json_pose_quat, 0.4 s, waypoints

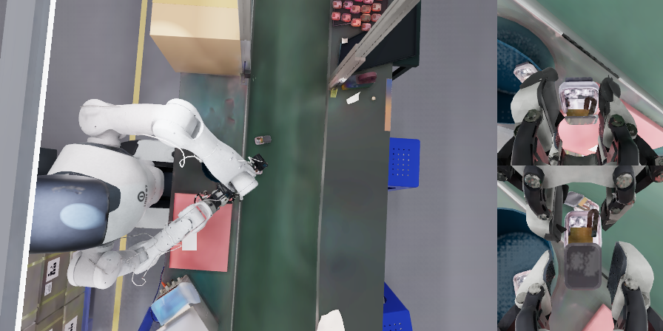R 420 46 116, 64 58 -50, 67 -74 -1, 55. L 455 77 115, 0 0 -100, 67 -75 0, 37. Camera 480 83 1281, 0 5 -100, 100 7 0
{"right": {"position": [0.420, 0.046, 0.116], "rotation": [0.183, -0.808, -0.309, -0.467], "gripper": 0.055}, "left": {"position": [0.455, 0.077, 0.115], "rotation": [0.001, -0.934, -0.357, -0.002], "gripper": 0.037}}

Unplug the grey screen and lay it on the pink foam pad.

{"right": {"position": [0.420, 0.045, 0.110], "rotation": [0.180, -0.809, -0.310, -0.465], "gripper": 0.013}, "left": {"rotation": [0.000, -0.934, -0.357, -0.002], "gripper": 0.000}}
